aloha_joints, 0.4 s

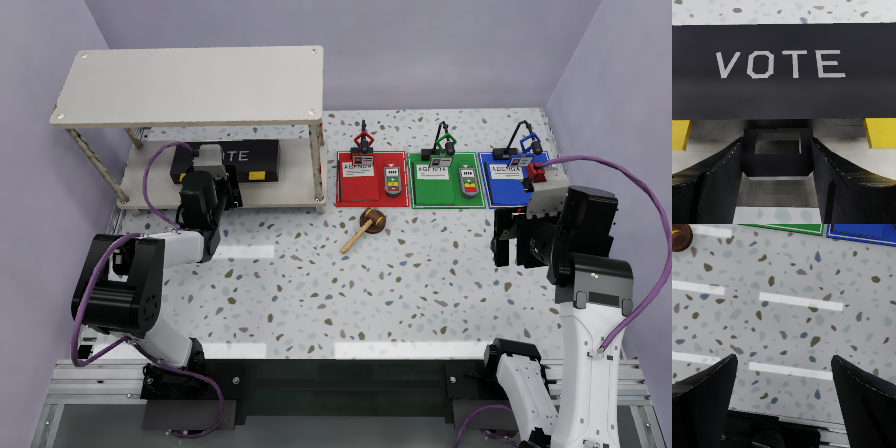R joints -10 43 60 -61 -13 -13, 198 -311 240, 73 10 -68, 13 -99 0, 75. L joints -7 92 35 39 -8 -2, 430 279 100, 95 3 -32, 3 -100 -1, 54. Camera -176 -5 964, 49 2 -87, 0 -100 -2
[-0.115, 1.608, 0.603, 0.676, -0.137, -0.040, 0.62, -0.169, 0.754, 1.054, -1.059, -0.232, -0.222, 0.86]

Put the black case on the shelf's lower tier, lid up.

[-0.106, 1.611, 0.580, 0.665, -0.116, -0.040, 0.15, -0.169, 0.754, 1.054, -1.059, -0.232, -0.222, 0.88]
